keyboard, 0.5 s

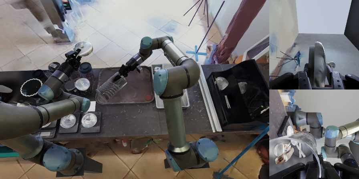R -115 857 585, -70 8 -71, -5 -100 -6, 5. L -324 683 643, 39 0 92, 0 -100 0, 37. Camera 1059, 0 87 50, 100 0 0

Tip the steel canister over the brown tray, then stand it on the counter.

R> f4 w1 k8 j7 x5 L> x37
